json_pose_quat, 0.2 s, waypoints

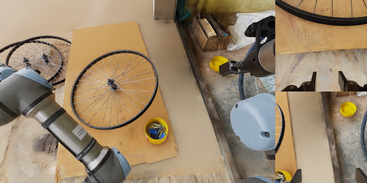R 379 -291 446, 48 -2 -88, -1 -100 2, 88. L 608 624 15, 8 -56 -82, -99 -15 0, 40. Camera 13 3 871, 57 6 -82, 3 -100 -5
{"right": {"position": [0.379, -0.291, 0.446], "rotation": [0.009, 0.969, -0.002, 0.247], "gripper": 0.088}, "left": {"position": [0.608, 0.624, 0.015], "rotation": [0.196, 0.723, -0.624, 0.225], "gripper": 0.040}}

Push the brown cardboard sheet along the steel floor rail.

{"left": {"position": [0.611, 0.615, 0.002], "gripper": 0.000}}
